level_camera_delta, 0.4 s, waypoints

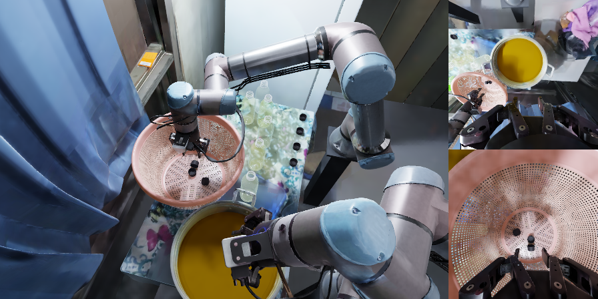R -122 866 553, 1 100 0, -98 1 22, 54. L 19 594 146, -48 86 14, -27 0 -96, 52. Camera 1036, 0 84 55, 100 0 0

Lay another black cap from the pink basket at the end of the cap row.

R486644500500502500501 L500500500
